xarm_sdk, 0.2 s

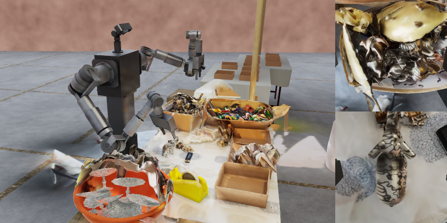R 407 -170 128, 19 38 -90, 91 -42 1, 80. L 423 407 350, 1 0 -100, -1 -100 0, 80. Camera 949 -1675 859, -32 88 -34, 94 34 0
right.set_servo_cartesian([406.6, -170.1, 127.9, 179.3, -25.2, 65.2])
right.set_gripper_position(850)
left.set_servo_cartesian([423.3, 407.0, 349.6, 179.9, -0.8, -0.7])
left.set_gripper_position(850)

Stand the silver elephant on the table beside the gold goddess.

right.set_servo_cartesian([403.7, -172.8, 89.5, 179.2, -25.2, 64.3])
left.set_servo_cartesian([423.2, 407.0, 349.5, 179.9, -0.8, -0.8])
